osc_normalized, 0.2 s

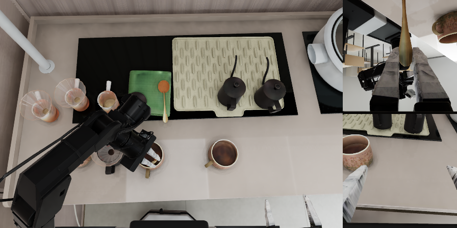R 130 -322 136, 98 7 -17, 7 -100 4, 101. L 238 38 136, -29 -52 -80, 84 -54 4, 16. Camera 154 -1 853, 30 -1 -95, 0 -100 1

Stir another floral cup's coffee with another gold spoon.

[0.000, 0.000, 0.000, 0.000, 0.000, 0.000, -1.00, 0.034, -0.067, 0.002, -0.006, -0.007, -0.001, 1.00]
